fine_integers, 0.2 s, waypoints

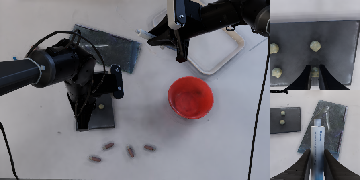R 407 -67 114, 2 77 -63, 100 0 4, 16. L 259 90 23, 0 -1 -100, -99 -11 0, 10. Camera 4 8 704, 41 -5 -91, 2 -100 6
40742,-6721,11413,-16866,-17216,-8379,1614,25884,9011,2327,23319,-20963,42,1019

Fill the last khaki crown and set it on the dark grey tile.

40755,-6764,11437,-16789,-17197,-8315,0,25738,9101,1952,23263,-21121,150,331
